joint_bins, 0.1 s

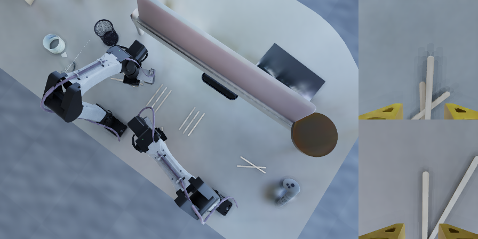R joints 79 112 85 -60 0 11, 69 61 71, 0 5 -100, 93 -36 -1, 21. L joints -2 87 53 -56 1 62, 248 303 62, 2 -1 -100, -89 -45 -1, 26. Camera 124 -43 964, 9 7 -99, 58 -81 -1

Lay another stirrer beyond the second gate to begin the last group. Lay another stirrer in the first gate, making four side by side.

128 129 127 129 128 128 58 128 129 127 129 128 128 74
